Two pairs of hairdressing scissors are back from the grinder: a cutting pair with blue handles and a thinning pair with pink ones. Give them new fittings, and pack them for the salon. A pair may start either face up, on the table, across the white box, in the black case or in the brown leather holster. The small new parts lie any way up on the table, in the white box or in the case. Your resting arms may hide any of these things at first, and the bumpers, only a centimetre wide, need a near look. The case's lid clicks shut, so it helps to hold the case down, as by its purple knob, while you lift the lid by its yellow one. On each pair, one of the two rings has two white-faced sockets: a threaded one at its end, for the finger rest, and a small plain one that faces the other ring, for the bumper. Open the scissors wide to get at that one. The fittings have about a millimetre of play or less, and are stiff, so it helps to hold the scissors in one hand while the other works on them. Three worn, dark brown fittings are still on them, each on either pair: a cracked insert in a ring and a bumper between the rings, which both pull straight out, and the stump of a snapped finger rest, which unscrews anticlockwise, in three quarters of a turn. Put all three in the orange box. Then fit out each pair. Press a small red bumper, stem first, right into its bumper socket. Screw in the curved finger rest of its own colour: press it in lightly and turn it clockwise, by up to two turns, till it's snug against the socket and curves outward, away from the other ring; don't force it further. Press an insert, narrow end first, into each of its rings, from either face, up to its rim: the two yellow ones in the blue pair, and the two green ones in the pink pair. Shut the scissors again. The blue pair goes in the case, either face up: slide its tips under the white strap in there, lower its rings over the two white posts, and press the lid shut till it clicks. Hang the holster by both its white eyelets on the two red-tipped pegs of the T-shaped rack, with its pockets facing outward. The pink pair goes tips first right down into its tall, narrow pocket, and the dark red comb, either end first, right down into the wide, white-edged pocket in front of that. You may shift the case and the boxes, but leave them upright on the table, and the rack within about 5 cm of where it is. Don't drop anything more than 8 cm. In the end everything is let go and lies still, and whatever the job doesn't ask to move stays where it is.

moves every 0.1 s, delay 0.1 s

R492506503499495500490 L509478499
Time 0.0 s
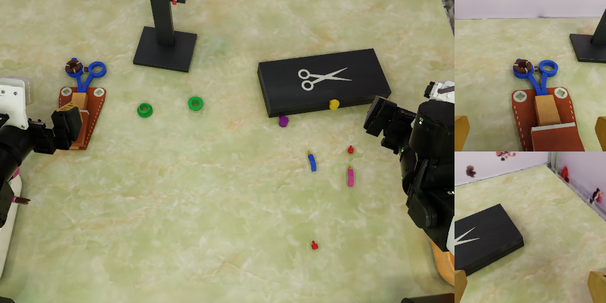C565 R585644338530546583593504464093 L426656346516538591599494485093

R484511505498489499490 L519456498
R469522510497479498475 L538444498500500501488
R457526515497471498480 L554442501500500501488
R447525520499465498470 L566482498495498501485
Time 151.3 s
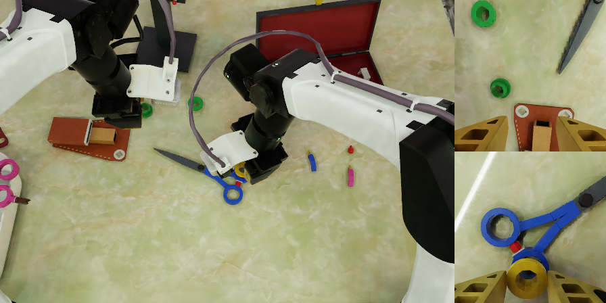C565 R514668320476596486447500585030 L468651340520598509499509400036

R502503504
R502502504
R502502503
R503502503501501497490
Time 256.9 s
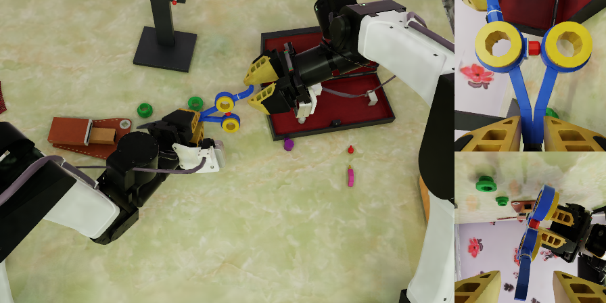C565 R515644346413546484516496401039 L494659342550524583525588459016

R500500503545478507500 L501497501
R500500503546478507500 L501497501
R500500502546478507500 L501498501
R500500502546478507500 L501498501
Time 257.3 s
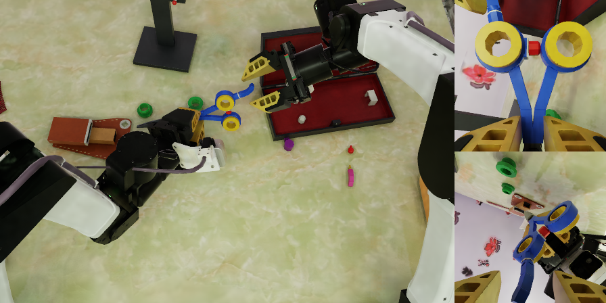C565 R515644346413546484535536414039 L494658342550524583525588460016

R500500502547478507500
R500500503547478507500
R500500503548477507500
R500500503548477507500
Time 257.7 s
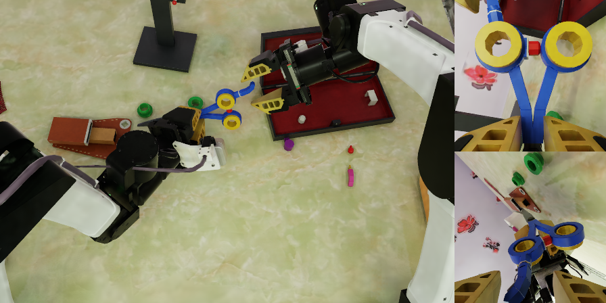C565 R515644346413546485546569444039 L494657343550523583526588461016

R499500503549477507500
R499499503548477507500 L500502500
R499499504549477507500 L500502499
R499499504549477508500 L500502499
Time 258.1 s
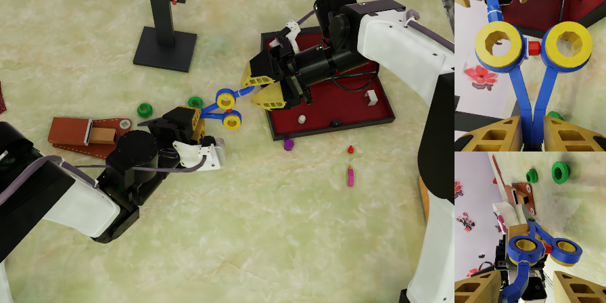C565 R514644346412546485548587488039 L494657343550523583526588461016

R499498504549477508500 L500502500
R499498504549477508500 L499502500
R499498504549478508500 L499502500
R499498504549478508500 L500502500
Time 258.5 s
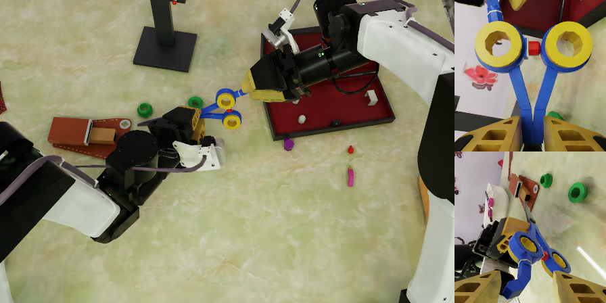C565 R515644346412546486539585535039 L494657343550523583526588461016

R499497504549477508500 L500502499
R499497503549477508500
R499497503550477508500
R499496503550477508500
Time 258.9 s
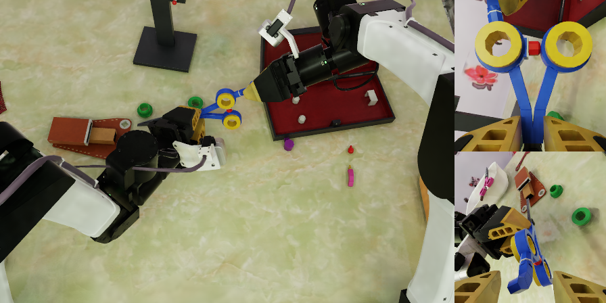C565 R515644346412545486518561577039 L494657343550523583526588461016

R499496503544480507500
R499496503537483507500
R499496503526489505500
R499496503517493503500
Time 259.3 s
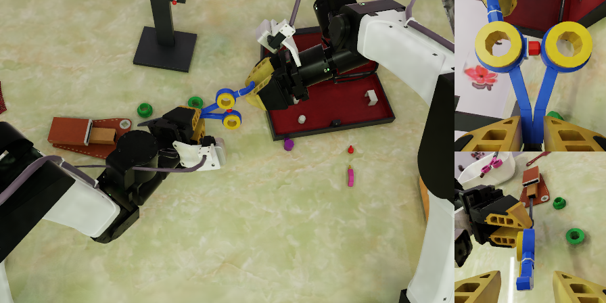C565 R515644346412545485500532595039 L494657343550523583526588460016

R499496503511496502500
R499496503508498502500
R499496503506499502500
R499496503505500501500
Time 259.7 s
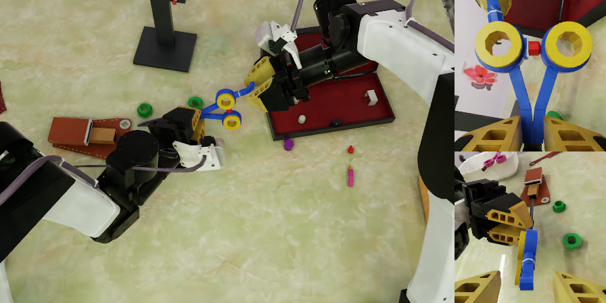C565 R515644346412545485498527596039 L494657343550523583526588460016

R499496502504500501500
R499496502503500501500
R499497501
R499497500
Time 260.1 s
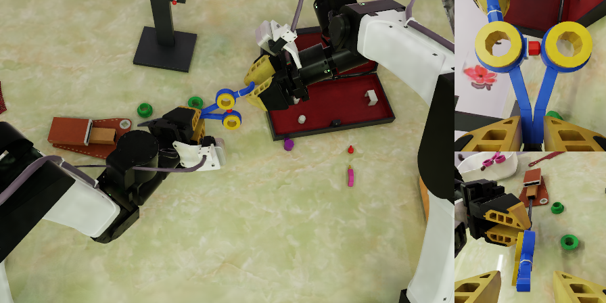C565 R514644347412545486497525597039 L494657343550523583526588460016

R500497499
R500497498
R500497498
R500497498
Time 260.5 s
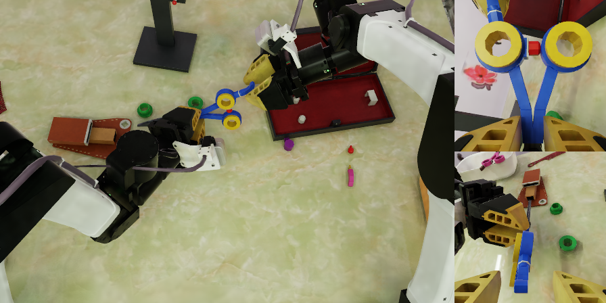C565 R514644347411544487497524597039 L494657343550523583526588460016

R500497498
R500497499
R500497499
hold
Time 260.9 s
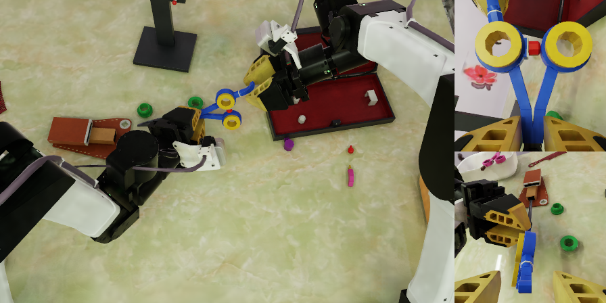C565 R514644347411544487497523597039 L494657343550523583526588460016

hold
hold
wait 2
R500500500500500500460
R500500500500500500460
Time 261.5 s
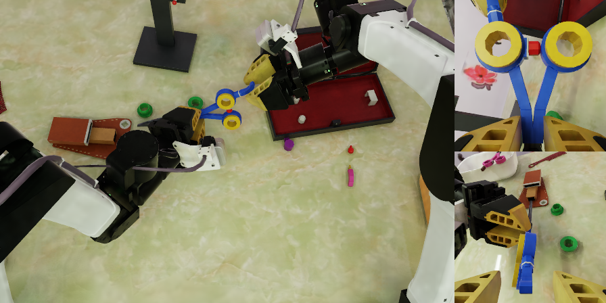C565 R514643347411544487497523597028 L494657343550523583526588460016

R500500500500500500482
R500500500500500500493
R500500500500500500493
R500500500500500500493
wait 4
R500500500495502500493
R500500500491504499493
R499500500487506498493
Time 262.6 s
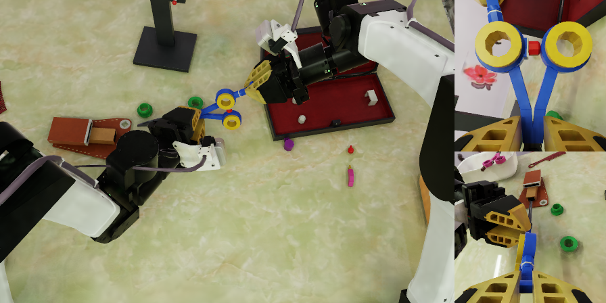C565 R514643347411544487498524597007 L494657343550523583526588460016

R499500501485508498493
R499501501484508498493
R499501500483509498493
R499501500488506498493
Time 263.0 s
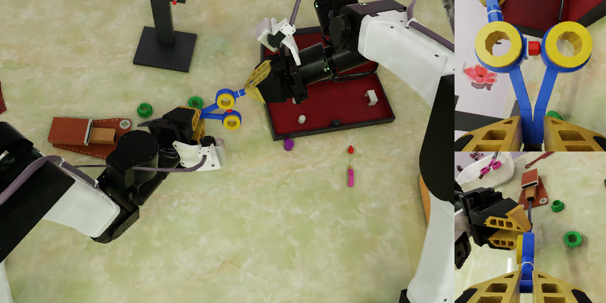C565 R514643347411545487506538592007 L494657343550523583526588460016

R499501500492504499493
R499500500495502499493
R499500501497501500493
R499500501498501500523
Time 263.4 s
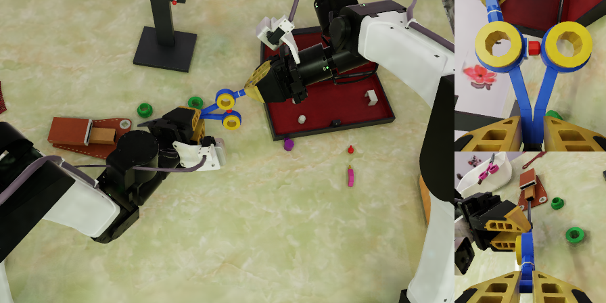C565 R514644347411545487509543590007 L494657342550523583526588460016

R499500501498501500523
R499500501499501500518
hold
hold
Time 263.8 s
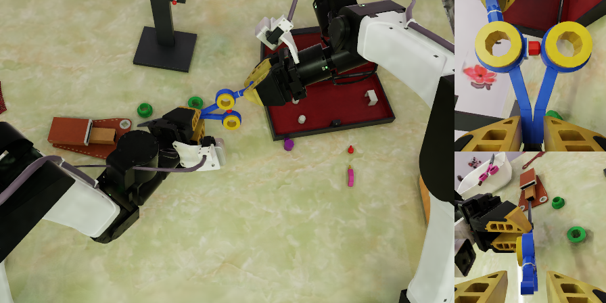C565 R514644346411545487510545589029 L494658342550523583526588460016

hold
R513494503
R525488504
R523488504
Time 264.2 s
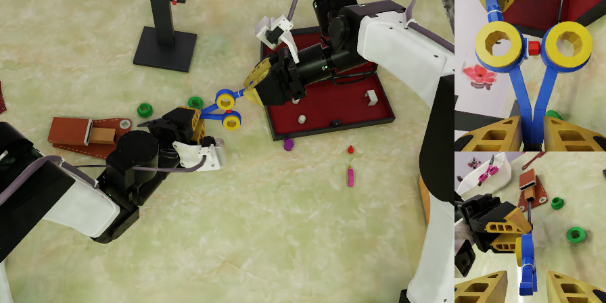C565 R515643347411544487509544589029 L494658342550523583526588460016

R519492502
R509500496497498499500
R504502494497498499500
R503502496497498499500
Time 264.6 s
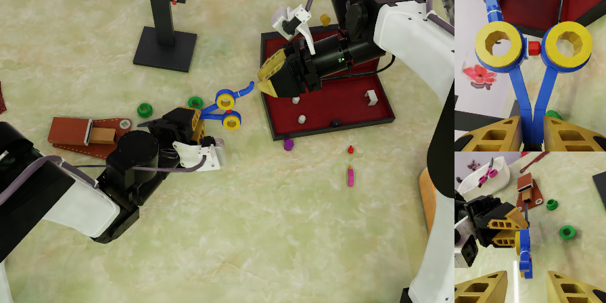C565 R519640349411544489510542590029 L494658342550523583526588460016

R503504497497499499500
R502504498
R502506499
R502507500
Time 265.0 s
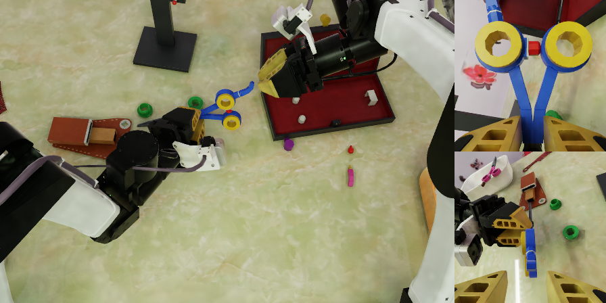C565 R520639347411544488509543590029 L494658342550523583526588460016

R501506501
R501505502
R500503501
hold
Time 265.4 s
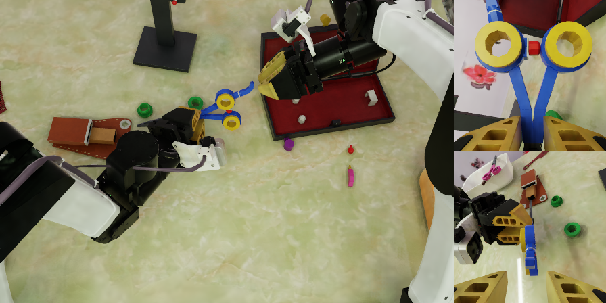C565 R520640347411545487509545589029 L494658342550523583526588460016

hold
hold
R507497502 L500491499496498498490
R514494503 L500482497492496497490
R513494502 L499485494486492495490
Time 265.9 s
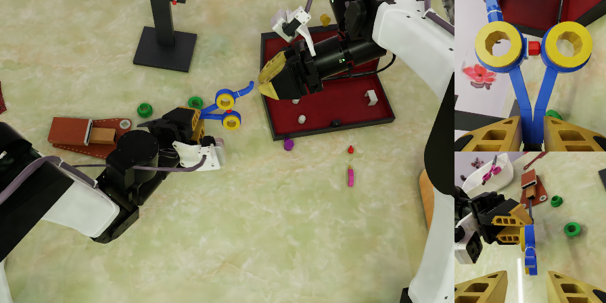C565 R520640348411545487509544589029 L494657342549524584526587459016

R510497500 L500494493482490494490
R503500497 L502510491476488495490
R501501497 L501518491472487496490
R500501498 L499515491471485495490
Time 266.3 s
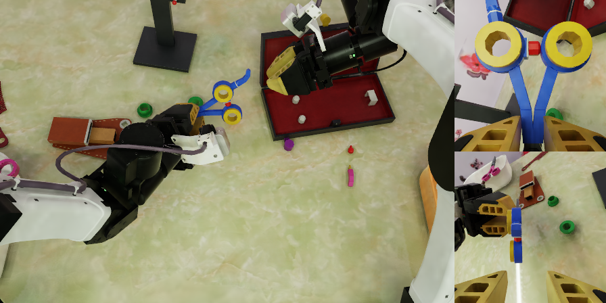C565 R523638349411545488510544589029 L494652340545532583536579450016

L498509490471484493490
L498510489470483493490
L498514487469483493490
L497517484467482493490
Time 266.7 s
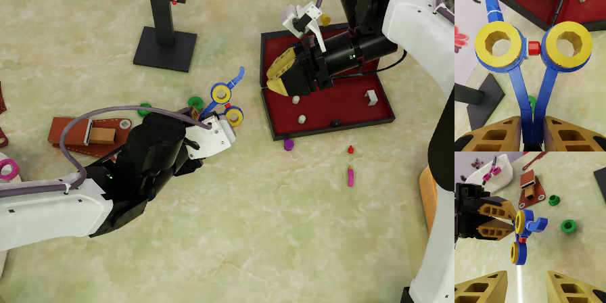C565 R523638348411545487509544589029 L494654337537550578550561438016

L495518482466481493490
L495515480463480492490
L497514477462480491490
L498519475461481491490
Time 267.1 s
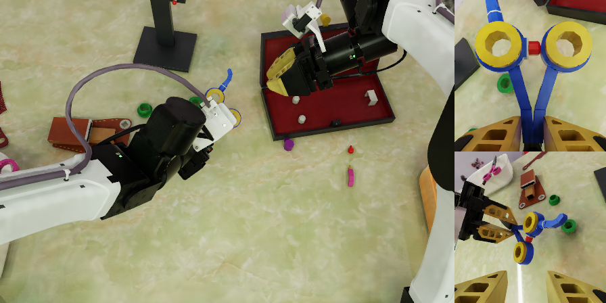C565 R523639348411545487509544589029 L494656335530568568566537435016

L496527474461482492490
L495541474464485495490
L493550477468488498490
L492542481476492501490
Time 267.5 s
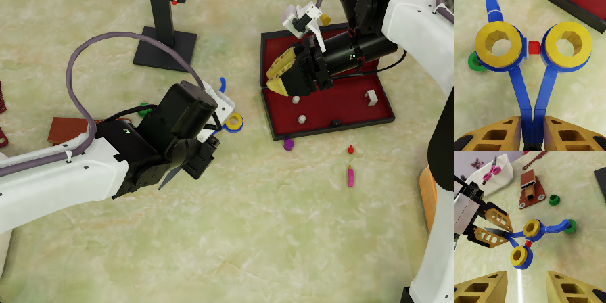C565 R523639348411545487509544589029 L496660330530581551579510439016

L494526487484495501490
L497513491490498501490
L497509494492499502490
L496509494493499502490
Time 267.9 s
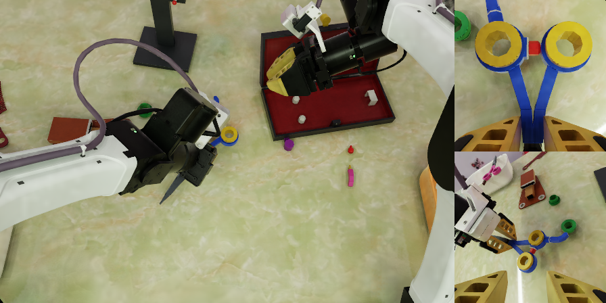C565 R523639348411545487509544589029 L495666327529586543582502443016

L496509495493499503490
L496508496494500503490
L497507496496500503490
L498505497497500502490
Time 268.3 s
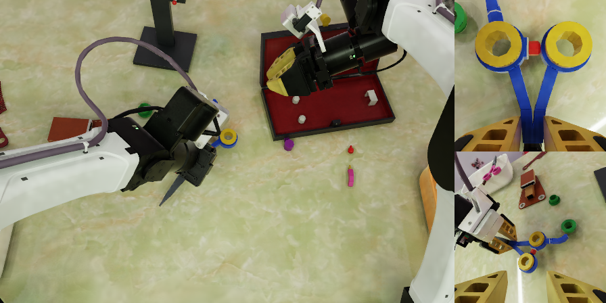C565 R523639348411545487509544589029 L495667327527588540582500443016

L499502498
hold
hold
hold
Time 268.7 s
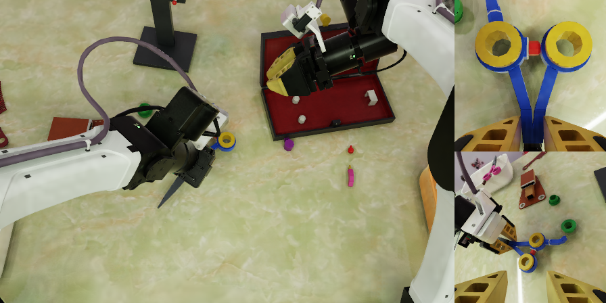C565 R523639348411545487509544589029 L494668326526589538582500443016

L500505500
L500510500
L500513500
L501514501
L501513501
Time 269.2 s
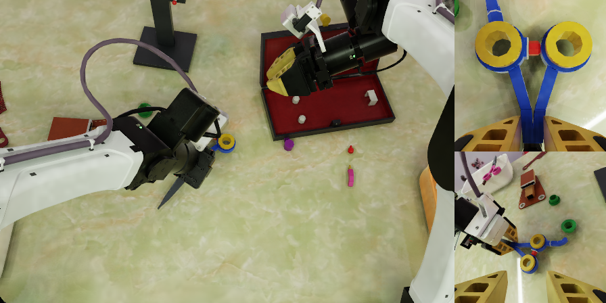C565 R523639348411545487509544589029 L494670326525589537582500443016

L500511500
L499511499
L498513498500501500490
L498514498
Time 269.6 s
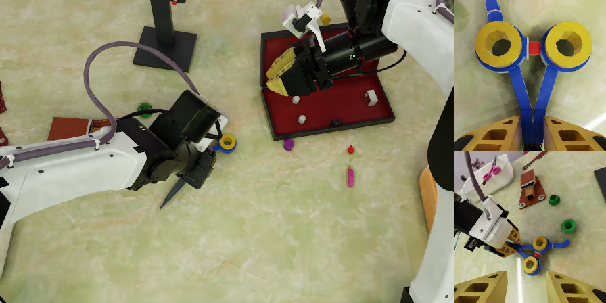C565 R523639348411545487509544589029 L495672327526589537582500443016

L498513498
L498509498
L498507498
L498507498
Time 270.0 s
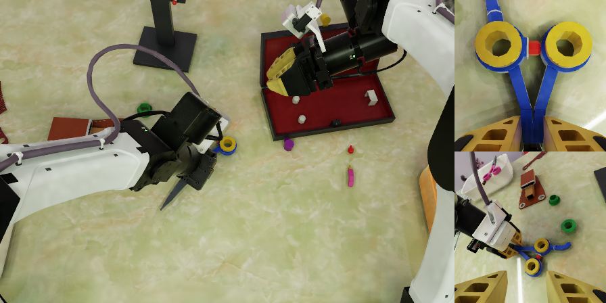C565 R523639348411545487509544589029 L495673327526590536582500443016

L498507498
L497507498
L498506498
L498504499
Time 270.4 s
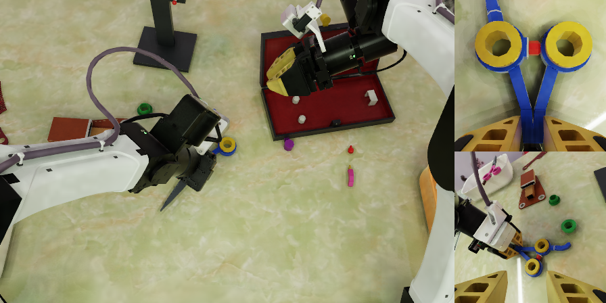C565 R523639348411545487509544589029 L495674326526589537582499443016

L498503498
L497503498
L497502498
L497502498
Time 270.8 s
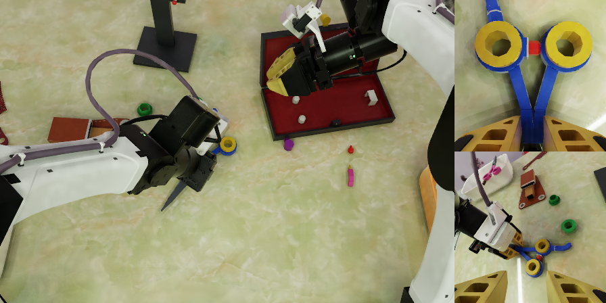C565 R523639348411545487509544589029 L495674327527589538582499443016

L497502498
L497502498
L498502498
L498502498
L498502498
L498502498499500501517
L498502498499500501517
L498502498499500501515
hold
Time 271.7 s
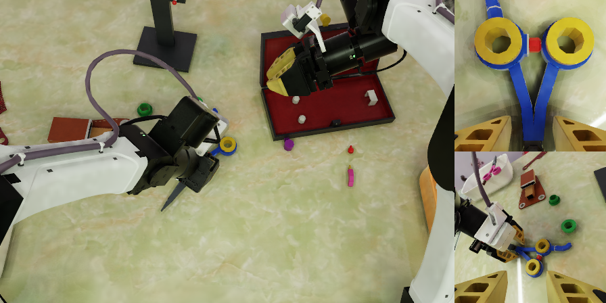C565 R523639348411545487509544589029 L494675326527589537582499443032

hold
hold
R499501499500502499500 L501475500
R497502498499505498500 L501450500
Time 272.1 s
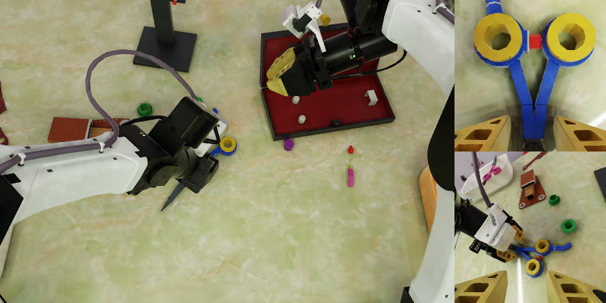C565 R523639348411545487509544589029 L494675326526589537582500443032

R494505496498509496500 L490451504501496499500
R492503494499513494500 L481454509503493497500
R488496495502516493500 L459469512503487497500
R487493499504519492500 L444482512501482498500
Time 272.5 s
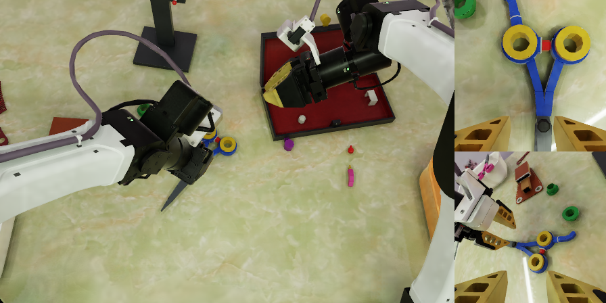C565 R522644344413548491520552583029 L488665328523590537585500447032

R486495503503523490500 L433480510500480499500
R486500505502526489500 L433471511500479498500
R485503505501530488500 L436462513502479497500
R485503506501534487500 L436461511502479497500
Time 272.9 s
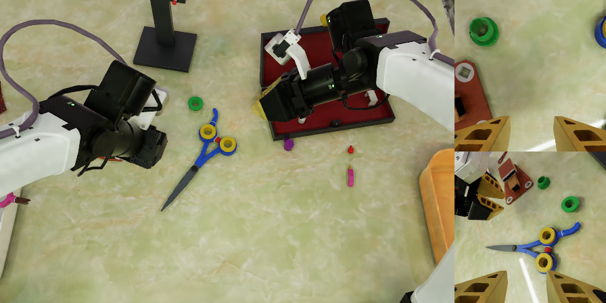C565 R517647339419558504541553574029 L465661332513591540595500468032

R484502507501537486500 L435463509501480498500
R485500509502539486500 L436463509500480498500
R487500509502541486500 L438459512501481498500
R490501509502543486500 L439455515503482498500
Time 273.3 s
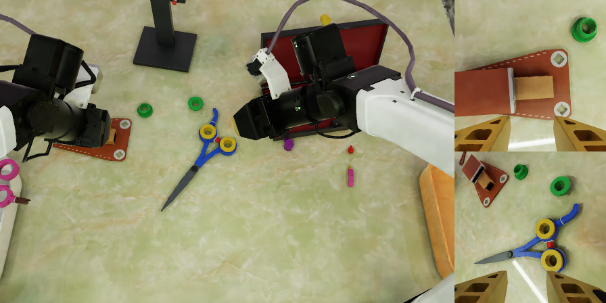C565 R511652334432571517565548559029 L444656334504592539600500490032

R491502508502545485500 L451458512504486498500
R492502506502546485500 L461464508503489498500
R493502505502547485505 L483472504503495498500
R494503506501548484505 L496478503503499498500
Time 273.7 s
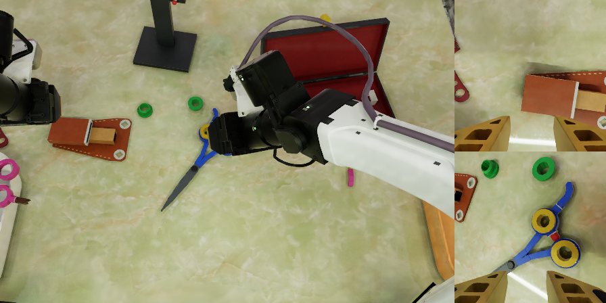C565 R503656330453583532587537532030 L426648337497592539600500509032

R496508505499549483500 L503483503504501499500
R500513500498548481500 L504483503504502499500
R504513496498546481500 L504483505505501499500
R507512494498545481500 L504483505505501499500
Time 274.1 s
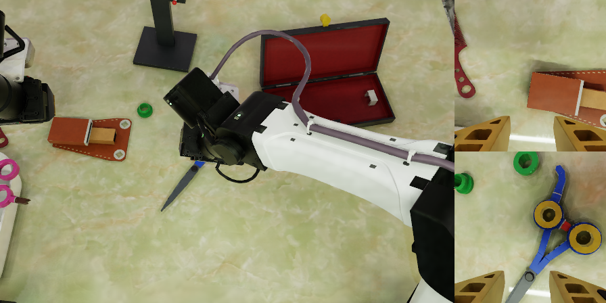C565 R495659328481590539597523495033 L425647337497593537600500510032

R509510493499542481500 L503483506505501499500
R510510491499540480500 L503486504505501499500
R514507490500533482500 L502491502503501499500
R518505491500527483500 L501496501
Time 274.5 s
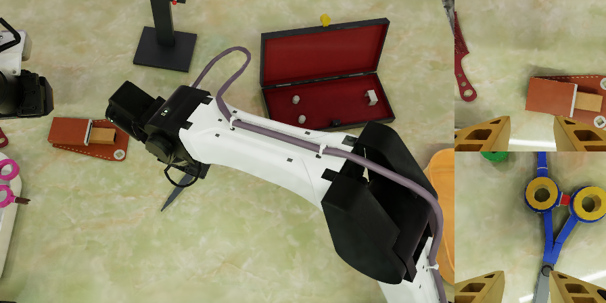C565 R488665325508594534590508457033 L425643338498591541600498509032

R523500493502518486500
R521496498504512489500
R519495500505506490500
R514495503505504492500 L500502500
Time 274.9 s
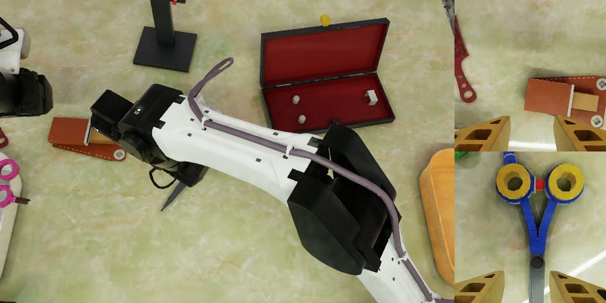C565 R490666323518594529584501445033 L426643338498591542600498508032

R511495504506502493500
R511496504506501493500
R510497504505501493500
R508498503504500495500
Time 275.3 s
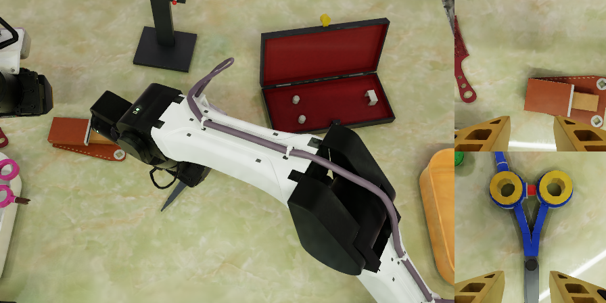C565 R492665323521593530582499443033 L426643338498591542600498508032

R506499503503500497500
R503499502
hold
hold
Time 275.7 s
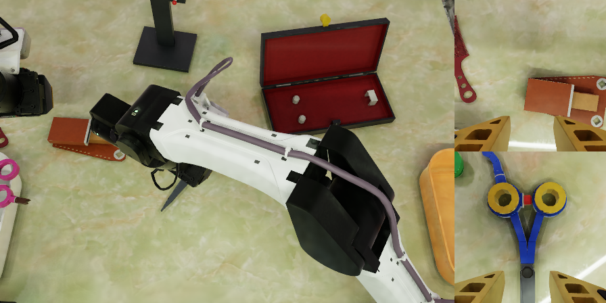C565 R493664324525591533582498443033 L426643338498591542600498508032

hold
hold
hold
R498499501
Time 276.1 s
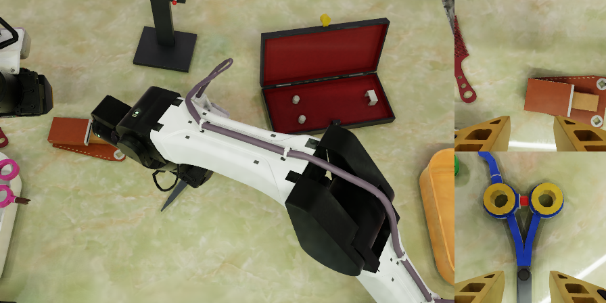C565 R494665323526591533582497443033 L426643338498591542600498508032

R497498501
R497498501
R497506503
R497512504500501501500
R497517506
R497515506
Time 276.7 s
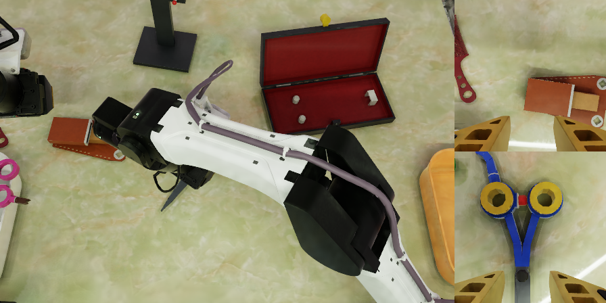C565 R494666323526591533582497443033 L426643338498591541600498508032

R499519506
R501521506
R502522507
R501521507
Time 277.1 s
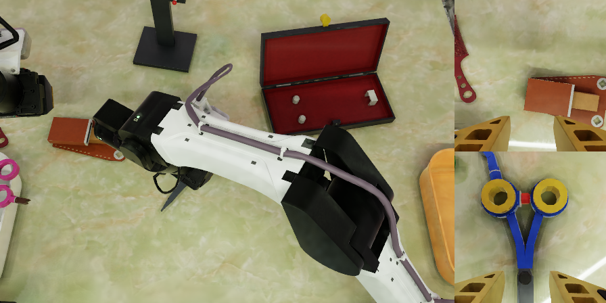C565 R494668324525591534582498443033 L426643338498591541600498508032

R501517507
R501517508
R502518509
R503517508
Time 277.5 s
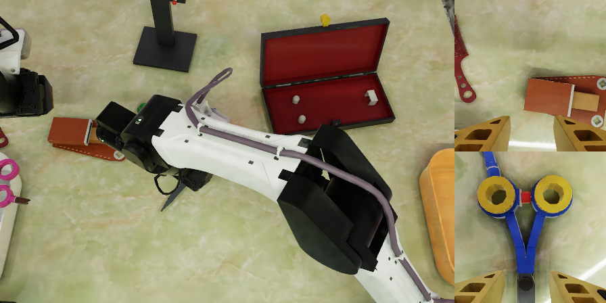C565 R493670324525591534582499443033 L426643338498591541600498508032

R503516506
R502513505
R501512505
R501511505
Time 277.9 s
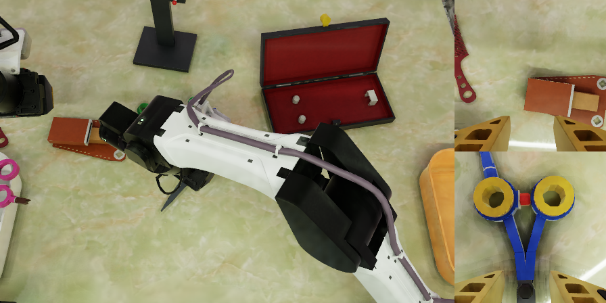C565 R494671325525591534582499442033 L426643338498591541600498508032

R501511505
R501510504
R500506503
R499501501
